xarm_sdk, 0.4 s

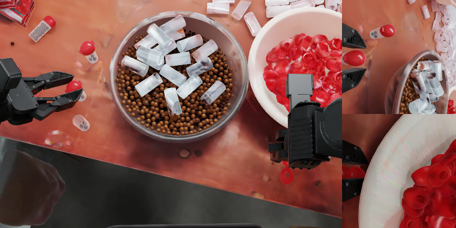R 288 -231 15, 0 -9 -100, -5 -99 9, 25. L 429 249 72, 47 -63 -62, -80 -60 0, 37. Camera 149 -2 864, 27 4 -96, 2 -100 -3
right.set_servo_cartesian([287.5, -230.9, 15.4, 174.7, -0.5, -2.9])
right.set_gripper_position(194)
left.set_servo_cartesian([429.0, 249.1, 72.0, -179.6, -51.8, -53.6])
left.set_gripper_position(295)

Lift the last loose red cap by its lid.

right.set_servo_cartesian([281.1, -225.0, 55.1, 174.1, -1.3, -4.4])
right.set_gripper_position(144)
left.set_servo_cartesian([415.3, 260.6, 115.7, -179.2, -51.5, -54.4])
left.set_gripper_position(305)
